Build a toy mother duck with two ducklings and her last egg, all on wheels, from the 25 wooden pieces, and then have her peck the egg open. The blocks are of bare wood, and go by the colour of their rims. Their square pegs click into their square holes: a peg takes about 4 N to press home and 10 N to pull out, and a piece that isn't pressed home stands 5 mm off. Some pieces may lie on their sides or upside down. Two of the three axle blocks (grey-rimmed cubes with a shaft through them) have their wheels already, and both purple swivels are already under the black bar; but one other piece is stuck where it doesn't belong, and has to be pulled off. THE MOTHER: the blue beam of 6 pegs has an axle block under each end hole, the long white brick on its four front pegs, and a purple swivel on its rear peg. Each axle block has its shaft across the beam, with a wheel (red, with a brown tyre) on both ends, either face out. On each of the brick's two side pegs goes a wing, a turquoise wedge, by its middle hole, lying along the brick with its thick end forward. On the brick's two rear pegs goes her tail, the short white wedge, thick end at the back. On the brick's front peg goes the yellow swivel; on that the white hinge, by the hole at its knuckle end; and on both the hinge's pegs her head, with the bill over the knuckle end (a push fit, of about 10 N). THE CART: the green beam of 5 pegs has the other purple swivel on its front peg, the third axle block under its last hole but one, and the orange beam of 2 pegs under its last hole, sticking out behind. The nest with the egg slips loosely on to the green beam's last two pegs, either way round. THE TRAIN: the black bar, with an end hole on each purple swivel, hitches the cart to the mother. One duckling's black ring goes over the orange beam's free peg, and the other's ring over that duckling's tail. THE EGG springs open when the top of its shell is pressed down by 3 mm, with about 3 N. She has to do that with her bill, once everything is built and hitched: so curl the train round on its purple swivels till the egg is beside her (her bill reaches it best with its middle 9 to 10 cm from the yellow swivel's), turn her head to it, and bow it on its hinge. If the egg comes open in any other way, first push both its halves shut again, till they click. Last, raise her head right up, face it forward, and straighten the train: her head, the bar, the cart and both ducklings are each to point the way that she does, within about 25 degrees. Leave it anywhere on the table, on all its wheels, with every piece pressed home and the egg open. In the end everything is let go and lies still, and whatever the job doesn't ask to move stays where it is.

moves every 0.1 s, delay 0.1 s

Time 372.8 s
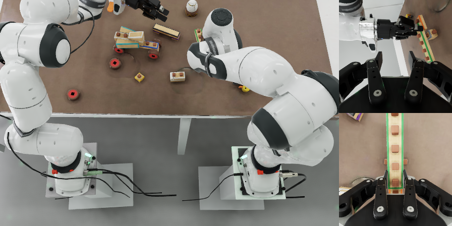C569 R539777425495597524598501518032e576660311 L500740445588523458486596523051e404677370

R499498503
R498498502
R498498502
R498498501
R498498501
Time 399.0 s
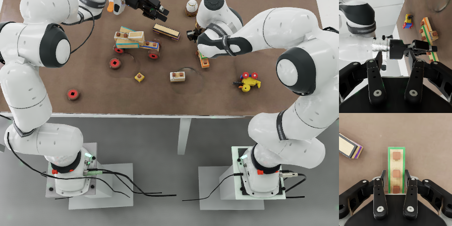C569 R535782448495597525599501517037e596662347 L500740445588523458486596523051e404677370

R502497498501500499468
R502497498501500499468
R502497498501500499468
R502497498
R502497498
R503497498
R503498498
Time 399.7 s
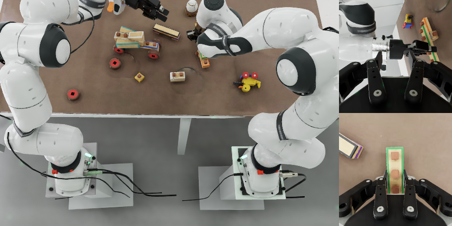C569 R535782448495597526599501517032e596662347 L500740445588523458486596523051e404677370

R503499498
R503501497
R502501497
R501501498
hold
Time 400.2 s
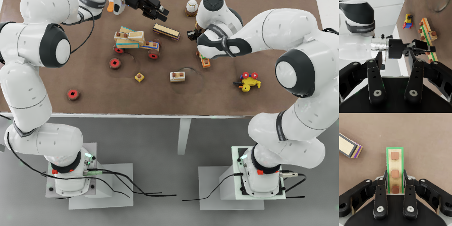C569 R536782447496596527599499517032e595662345 L500740445588523458486596523051e404677370

hold
hold
hold
hold
hold
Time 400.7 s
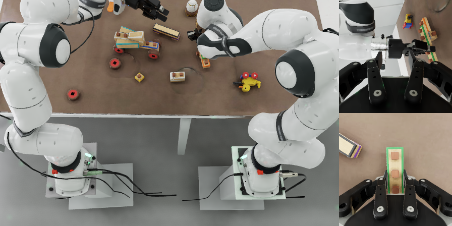C569 R536782447496596526599500516032e595662345 L500740445588523458486596523051e404677370

hold
R500497501 L497501498501501502527
R500493501 L493503496503501503527
R500483501 L483507492508502507525
R501474501 L474509488512503510511
R500464501500500500490 L464511484517504513500
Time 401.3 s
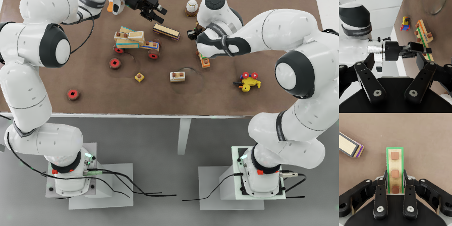C569 R535780447494596526599502516032e594661343 L498742444586528456483595526078e403676369

R499457501501501501490 L457512480521504515500
R500466501 L466508483517502512500
R496466501501503504490 L465505481518502512500
R491466501500504509490 L462506480519503513500
R485465502500505515490 L457506478521504515500
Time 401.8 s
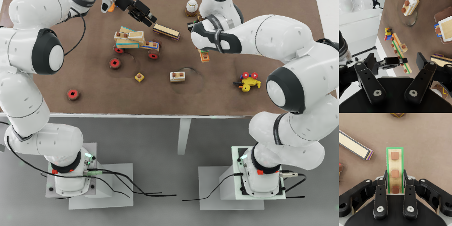C569 R534768448488595528599508515032e587659333 L486745440577549459470584545078e402670359

R483464504501505518490 L453503476523504516500
R479463504501506520490 L452501475524505517500
R476463504502506522490 L451501474524505517500
R474463504502506523490 L451502474524505517500
R474464503501506523490 L451505474524505516500
